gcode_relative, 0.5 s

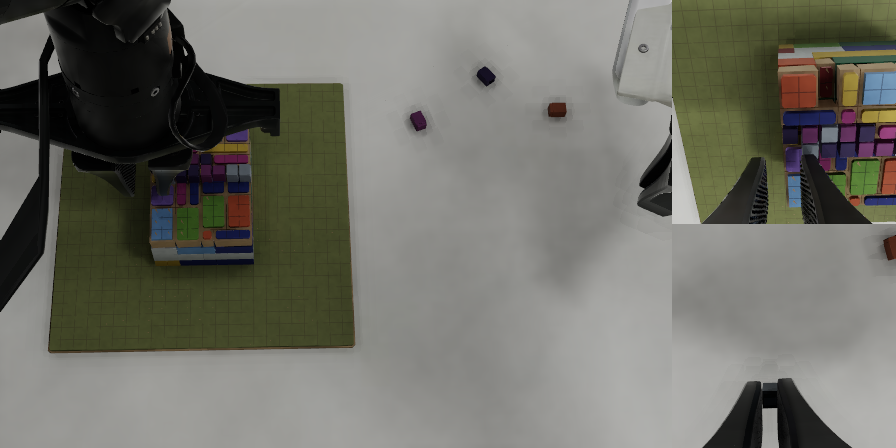R 279 -232 53, 9 25 -97, 95 -31 0, 7. L 290 92 69, -2 0 -100, 0 -100 0, 14. Camera -22 14 680, 41 -6 -91, -4 -100 4

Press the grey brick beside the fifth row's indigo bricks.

T1 G91 G1 X0.0 Y0.0 Z0.0 A0.0 B0.0 C0.0 S1.1
T2 G91 G1 X0.2 Y0.3 Z-6.5 A0.0 B0.0 C0.0 S13.7
